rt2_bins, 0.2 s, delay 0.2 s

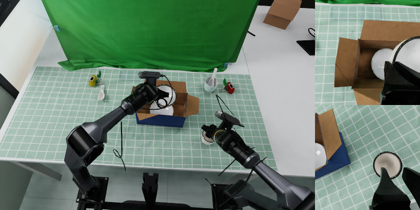R 237 -225 144, 50 -6 -87, -40 -90 -16, 32. L 382 58 204, 53 -5 -85, -3 -100 5, 10. Camera -121 29 938, 52 1 -85, 6 -100 3

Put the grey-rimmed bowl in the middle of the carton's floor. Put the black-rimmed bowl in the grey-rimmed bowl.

0 128 129 130 128 126 129 171 128 128 128 128 128 128 255
